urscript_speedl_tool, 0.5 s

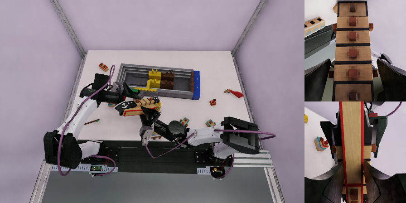R -64 716 338, -86 -13 50, 39 -80 45, 31. L -95 724 380, 85 50 14, 40 -80 44, 85. Camera 935, -1 88 48, 100 2 0

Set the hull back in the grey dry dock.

speedl(in_tool([0.000, 0.000, 0.000, 0.00, 0.00, 0.00]), a=5) # right
rq_move(255) # right
speedl(in_tool([0.001, -0.001, 0.037, -0.01, 0.01, 0.00]), a=5) # left
rq_move(5) # left
